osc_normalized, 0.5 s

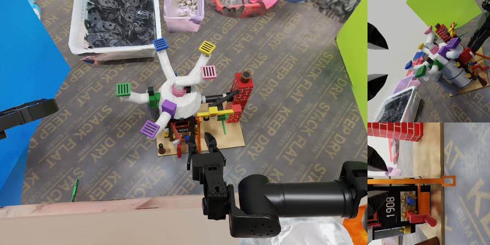R 451 -47 111, 87 11 -48, -12 99 0, 29. L 418 279 373, 61 -66 -44, 34 72 -61, 38. Camera 146 3 873, 42 0 -91, 0 -100 0

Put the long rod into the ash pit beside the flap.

[0.064, 0.010, -0.034, 0.000, 0.000, 0.000, 0.45, 0.000, 0.000, 0.000, 0.000, 0.000, 0.000, 0.18]
